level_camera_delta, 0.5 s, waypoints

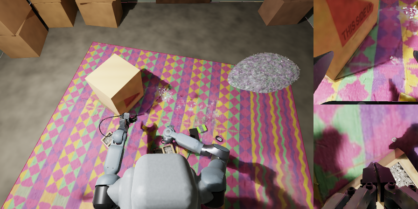R 106 1374 289, 0 100 0, 94 0 -33, 4. L -211 1198 495, 11 56 82, 99 0 -13, 101. Camera 1440, 1 90 44, 100 -1 0

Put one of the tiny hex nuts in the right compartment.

R529527415499499501498
